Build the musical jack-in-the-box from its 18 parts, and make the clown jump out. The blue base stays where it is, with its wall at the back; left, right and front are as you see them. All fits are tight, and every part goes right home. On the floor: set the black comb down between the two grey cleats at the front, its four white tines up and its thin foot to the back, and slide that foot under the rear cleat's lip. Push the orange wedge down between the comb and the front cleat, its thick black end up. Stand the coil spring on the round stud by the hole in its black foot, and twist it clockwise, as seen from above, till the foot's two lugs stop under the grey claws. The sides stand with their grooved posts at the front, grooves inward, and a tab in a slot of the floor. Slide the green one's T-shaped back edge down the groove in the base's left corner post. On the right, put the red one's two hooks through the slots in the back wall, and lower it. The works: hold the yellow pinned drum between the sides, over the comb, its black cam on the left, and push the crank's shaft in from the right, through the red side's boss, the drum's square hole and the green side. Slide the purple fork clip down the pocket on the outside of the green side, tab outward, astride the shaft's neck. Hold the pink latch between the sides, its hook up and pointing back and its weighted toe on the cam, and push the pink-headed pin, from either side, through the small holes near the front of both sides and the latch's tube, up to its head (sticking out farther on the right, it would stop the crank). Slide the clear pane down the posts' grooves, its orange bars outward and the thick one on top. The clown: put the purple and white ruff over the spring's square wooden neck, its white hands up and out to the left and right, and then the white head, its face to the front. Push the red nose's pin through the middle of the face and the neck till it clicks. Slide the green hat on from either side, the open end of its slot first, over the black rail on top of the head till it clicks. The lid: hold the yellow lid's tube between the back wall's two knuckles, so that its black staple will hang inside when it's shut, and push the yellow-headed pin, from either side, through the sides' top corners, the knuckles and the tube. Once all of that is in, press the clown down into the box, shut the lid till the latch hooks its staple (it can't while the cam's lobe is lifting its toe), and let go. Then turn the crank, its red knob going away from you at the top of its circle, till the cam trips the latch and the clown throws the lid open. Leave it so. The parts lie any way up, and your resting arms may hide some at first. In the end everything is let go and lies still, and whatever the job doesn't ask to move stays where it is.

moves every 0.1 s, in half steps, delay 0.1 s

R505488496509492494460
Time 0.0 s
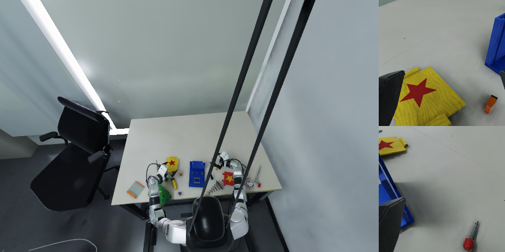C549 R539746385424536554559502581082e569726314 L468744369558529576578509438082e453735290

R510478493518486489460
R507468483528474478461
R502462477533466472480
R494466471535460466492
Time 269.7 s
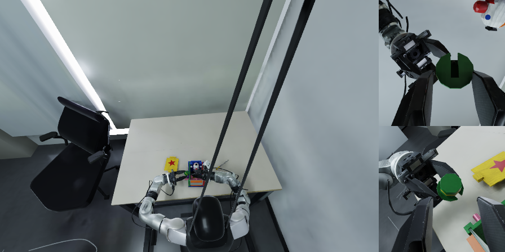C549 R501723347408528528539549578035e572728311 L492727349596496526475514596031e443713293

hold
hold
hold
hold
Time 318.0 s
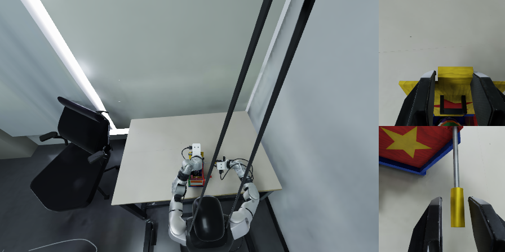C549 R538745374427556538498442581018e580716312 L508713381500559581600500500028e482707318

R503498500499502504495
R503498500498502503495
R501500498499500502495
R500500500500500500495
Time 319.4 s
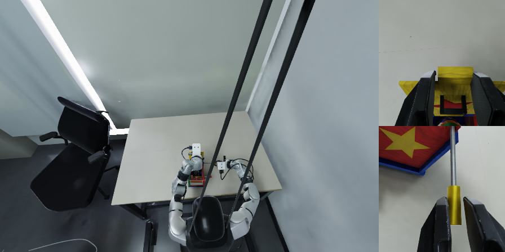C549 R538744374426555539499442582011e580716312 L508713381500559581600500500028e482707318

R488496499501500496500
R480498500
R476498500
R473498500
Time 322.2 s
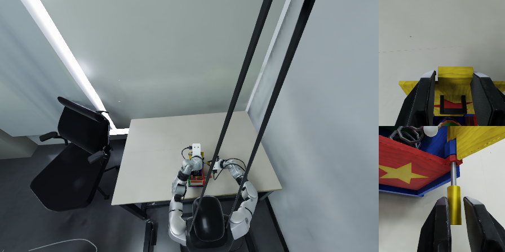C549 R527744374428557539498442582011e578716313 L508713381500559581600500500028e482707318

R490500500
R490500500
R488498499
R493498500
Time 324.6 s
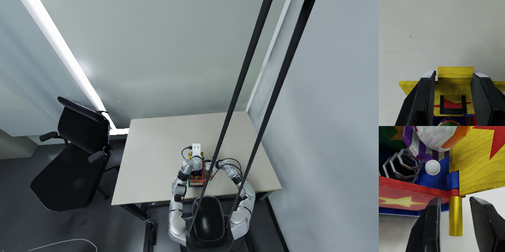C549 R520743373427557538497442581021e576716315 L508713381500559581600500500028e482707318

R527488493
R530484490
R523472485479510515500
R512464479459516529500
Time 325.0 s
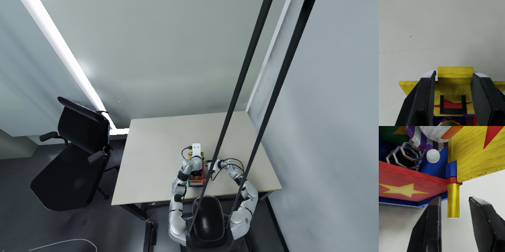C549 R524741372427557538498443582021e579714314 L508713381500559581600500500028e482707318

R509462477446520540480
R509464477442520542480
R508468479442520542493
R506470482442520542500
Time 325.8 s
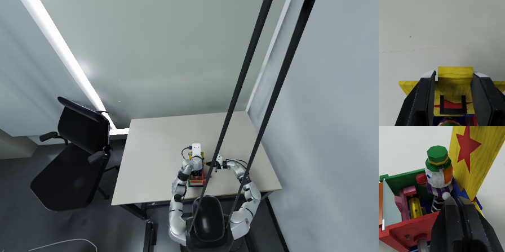C549 R524730365411539524529508595000e581714312 L508713381500559581600500500028e482707318

R493480490442520542500
R490480490442520542500
R486478492443520540500
R480478493443520540500
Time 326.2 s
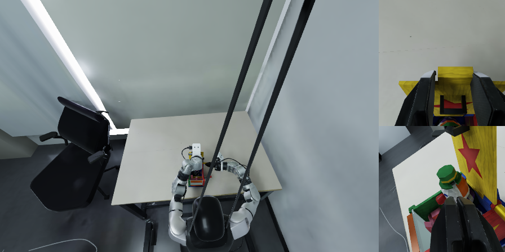C549 R521727363406525525534546582000e581717311 L508713381500559581600500500028e482707318

R473476493442518542500
R466474493442518542500
R466484503463512527500
R467496508481506513500
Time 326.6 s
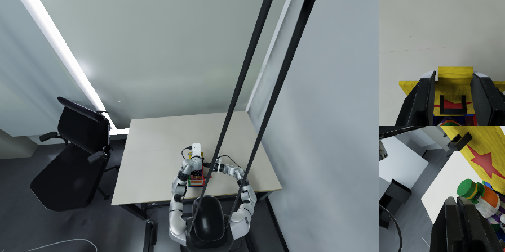C549 R515724362405511529527576559000e577722311 L508713381500559581600500500028e482707318

R469508512493502503500
R471512513
R479518509
R489520509e480514503
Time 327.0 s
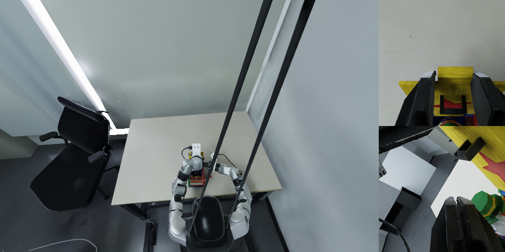C549 R508723364405508530524580555000e573724313 L508713381500559581600500500028e482707318

R496514505e487512501
R500506500
R510506503
R507506500
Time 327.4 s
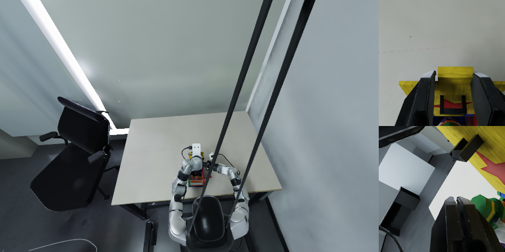C549 R507725365405509530525580555000e570725314 L508713381500559581600500500028e482707318

R506506499
R506506499
R504504498
hold
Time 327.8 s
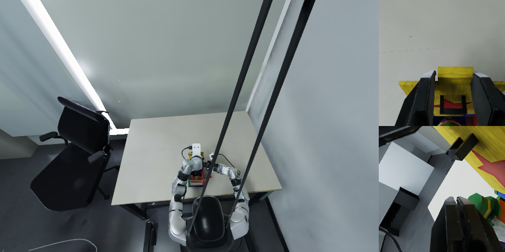C549 R507725365405510530525580554000e570725314 L508713381500559581600500500028e482707318

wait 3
R500504500
R502508501
R502512501502502501500
R502516504
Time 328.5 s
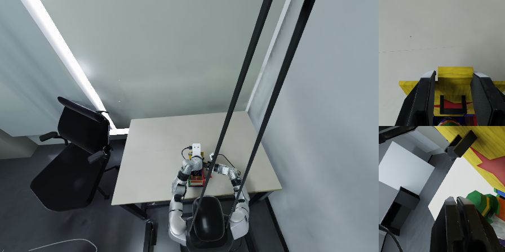C549 R508726365405509530525580554000e571725313 L508713381500559581600500500028e482707318

R499526502
R496534499
R498546499
R498552499
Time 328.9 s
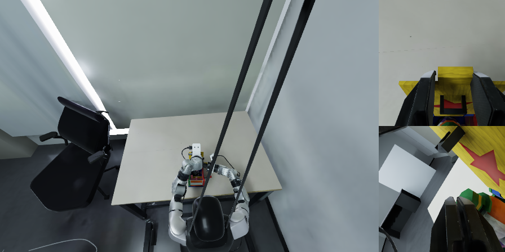C549 R508729365405507531524580555000e570727312 L508713381500559581600500500028e482707318

R498540499
R498534499
R498534499
R498534499
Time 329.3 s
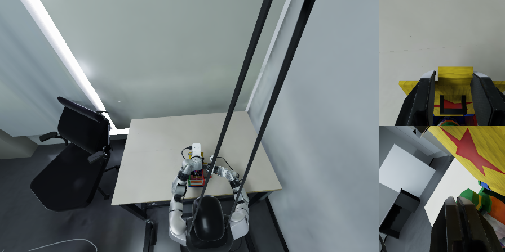C549 R508733365405506531524580555000e570728312 L508713381500559581600500500028e482707318

R498534499
R500530497
R500530497
R500530497
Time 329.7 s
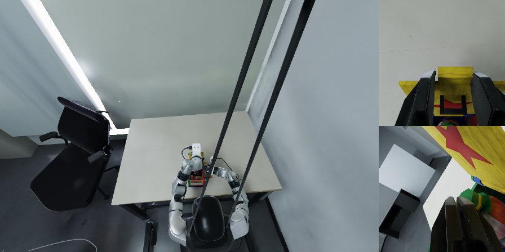C549 R508736365405506531523580555000e569729311 L508713381500559581600500500028e482707318

R498528499
R497524498
R500520497
R500516497
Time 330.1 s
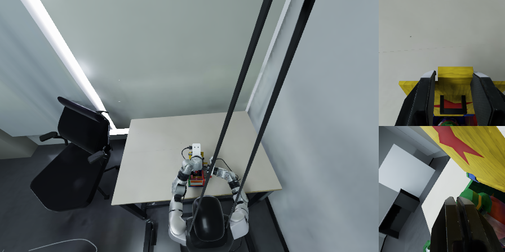C549 R508738365405506531524580555000e569729311 L508713381500559581600500500028e482707318

R498516496
R500516497
R500514497
R498508499
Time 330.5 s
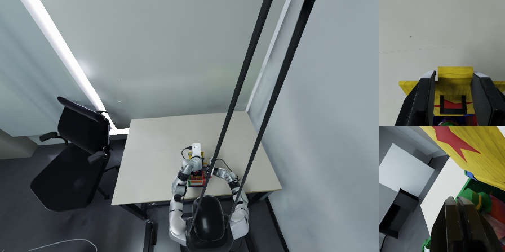C549 R508739365405507531524580555000e569729311 L508713381500559581600500500028e482707318

R498504499
hold
hold
hold
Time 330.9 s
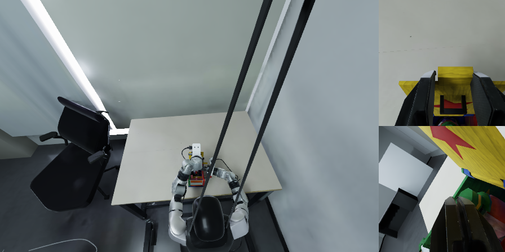C549 R508740365405508531525580554000e569730311 L508713381500559581600500500028e481708318

R498500499500498500508 L499498492507500500508
L499498484514500501500
L498496472526500502500
L498496462534500500500
L498496452543500502500
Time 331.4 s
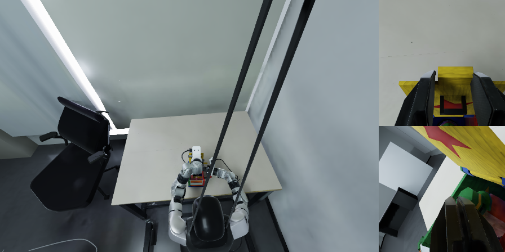C549 R508741365405509531525580554000e569730311 L508713378500550587600500500028e480714317

L500498446549500501500
L501504441552500500500
L501508441553498502500
L500512443553498502500
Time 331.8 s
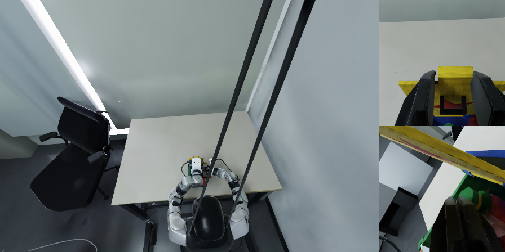C549 R508740365405509531525580554000e569729311 L508713369500523597600499500028e475728311

L501516444553498502500
L500520448550500502500
L500522453548500502500
L503520462539500501500e482536443
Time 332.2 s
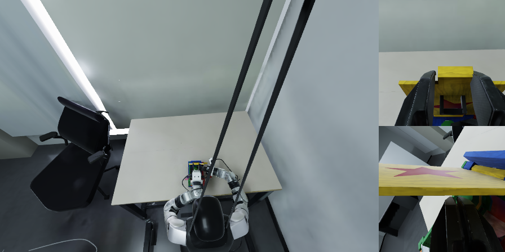C549 R508740365405509531525580554000e569729311 L508716360500492600600499500028e469739300

L501518471532498501500e491528454
R507498497 L499512484519498501500
R514498495 L499506492509498501500
R526498492 L498504496
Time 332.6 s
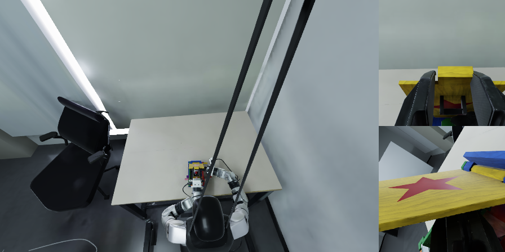C549 R508740365405509530525580555000e569729311 L508718356499476597600499501028e467743293

R535498489 L497504498
R544494487 L497502498
R546484484 L498504499
R544476490
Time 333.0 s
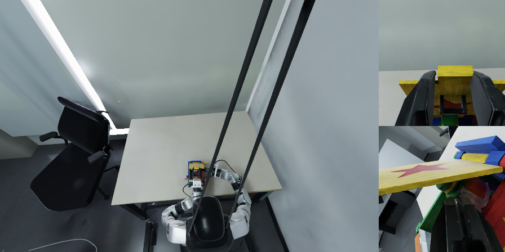C549 R514742363405512530527580554000e573729309 L508719355499475597600500501028e467743293

R535468496503500507500
R533460502505494494500
R536456504507486480500
R528456506508480471500
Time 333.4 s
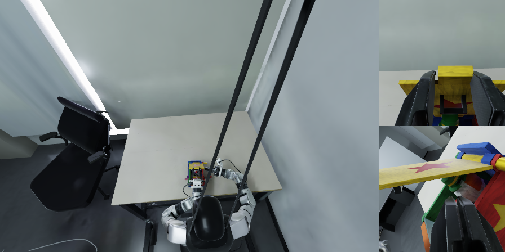C549 R521737362405514528528578556000e577725308 L508719355499475597600500501028e467743292

R522474504505480466500
R514480505504480464500
R507482507504480464500
R498486506504480464500
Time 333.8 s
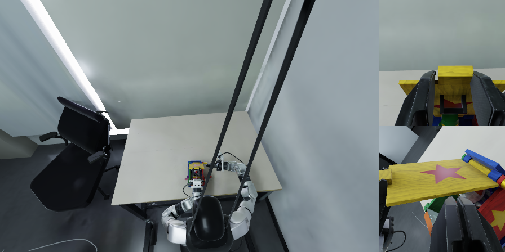C549 R523730363407532516534567565000e577713315 L508719355499475597600500501028e467743292

R495494506505482462500
R483496503505480462500
R479498502505482462500
R474502498505482462500
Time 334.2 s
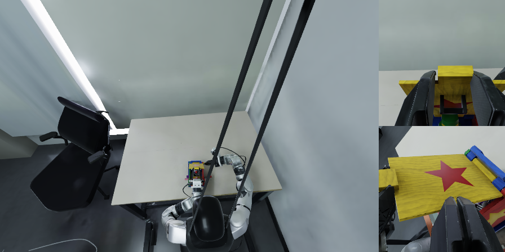C549 R519726364414551505538556574000e569703321 L508719355499475597600500501028e467743292

R468504496507484463500
R469506495505490476500
R475508494501498488500
R487504498
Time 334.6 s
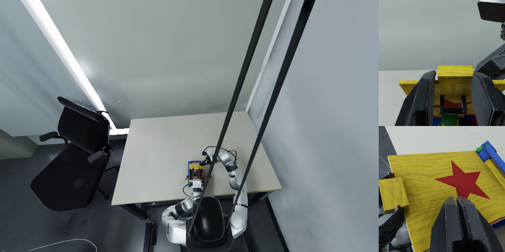C549 R512727362425566499539546580000e561697324 L508719355499475597600500501028e467743292

R493496500
R497492500
R496492499
R496492499
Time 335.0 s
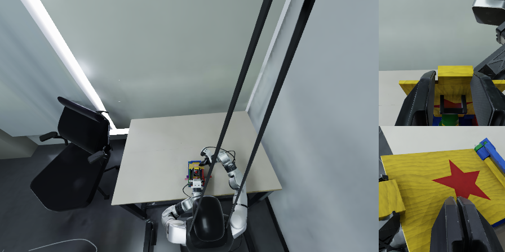C549 R512728362427568500541545580000e560697324 L508719355499475597600500501028e467743292

R496492499
R497494500
hold
hold
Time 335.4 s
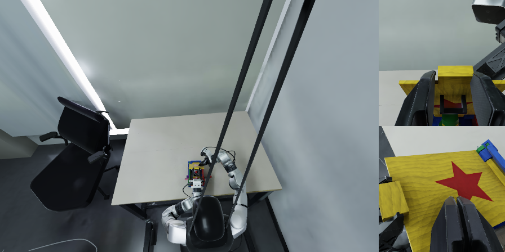C549 R511728362426567499540546579000e560697324 L508719355499475597600500501028e467743292

hold
R501500498500500500490 L500500500500500500514
R501502498 L500500500500500500513
R502502497 L500490493500502500507
R502504497 L501484488
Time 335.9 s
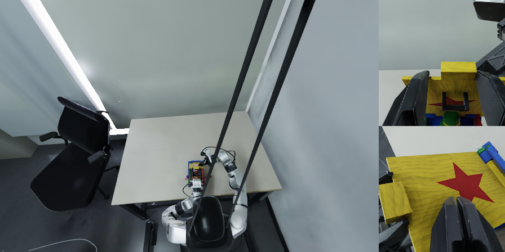C549 R511727362425567500540545580000e560697324 L507719355498476597600500502039e467743292

R502508494 L497474480
R501512491 L493464475
R502520484 L482470480
R502524480 L475480487
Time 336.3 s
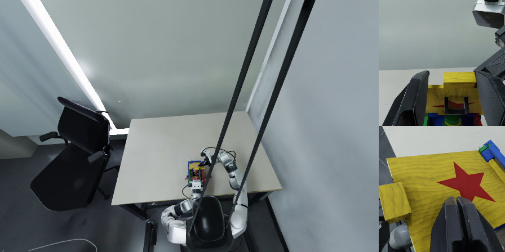C549 R511728361425567500540545580000e561698323 L507716352499477597600501501039e466743292

R502528474 L460492491
R502532474 L452494488504504498500
R500534476 L453492486502518501500
R498534479 L459488485502528504500
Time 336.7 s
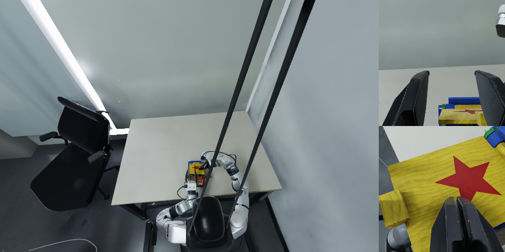C549 R511733357426567499540545579000e565703322 L499717351500478598600504501039e458741287

R499532484 L468486486499536504500
R499530487 L472484487500538503500
R499528492 L477486488499538504500
R499524494 L475488490501536506500
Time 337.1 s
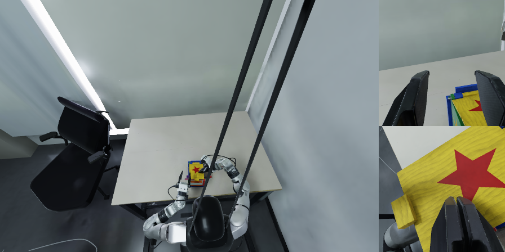C549 R511739354426567499540546579000e567708321 L492719349520483597598510482039e445732277

R500520497 L477490491501536506500
R500520497 L477492491500536507500
R502520497 L476492492500536507500
R506520499500502497500 L475492494501536508500
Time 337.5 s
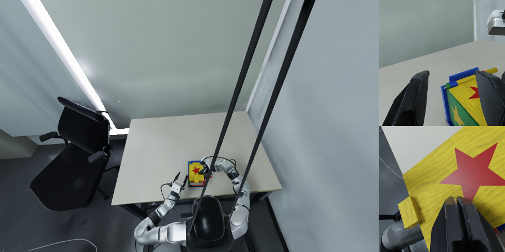C549 R511742354425566499540546579000e568710320 L488722346542490590590514460039e439722271

R507518497 L469494495501534508500
R508518499499502494500 L465496494500534510500
R507516497497502493500 L461496496500530510500
R508516499497502493500 L461494496501526508500
